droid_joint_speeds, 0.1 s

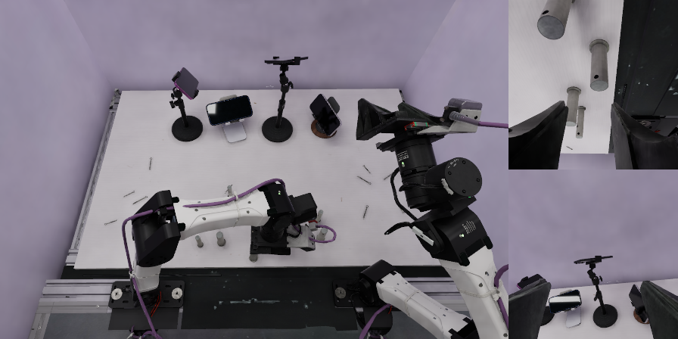R joints 31 42 70 -11 23 11, 240 -234 495, 96 10 28, 19 -93 -30, 87. L joints -72 109 89 -72 0 20, 111 7 97, 0 2 -100, -100 3 0, 42. Camera -183 13 960, 52 0 -85, 0 -100 0

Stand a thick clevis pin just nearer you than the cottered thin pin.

[0.00, 0.00, 0.00, 0.00, 0.00, 0.00, 0.00, -0.07, 0.02, 0.02, -0.01, 0.02, 0.01, 0.52]
